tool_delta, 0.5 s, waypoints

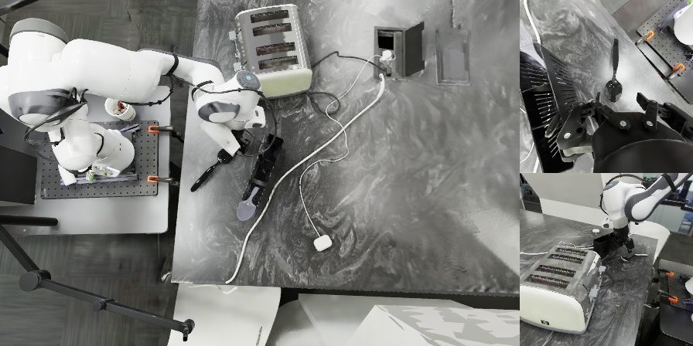R -114 1162 296, -25 92 -29, -76 0 66, 82. Camera 1255, 0 99 17, 100 0 0

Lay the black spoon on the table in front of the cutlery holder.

R502500500500500500499
